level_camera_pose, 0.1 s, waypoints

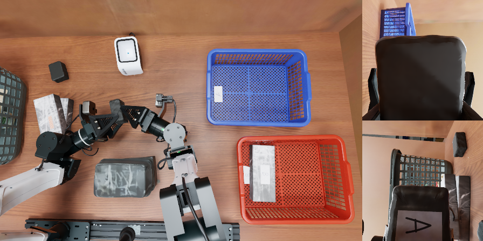R -186 557 104, -89 -1 46, 0 100 2, 87. L -219 556 80, 88 2 48, 1 -100 3, 53. Camera 699, -4 99 13, 100 4 0
R454639276411499546500600502087 L445639270588502548501400503053

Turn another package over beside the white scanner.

R448638280412498548498600502086 L445639270588503548501400503013
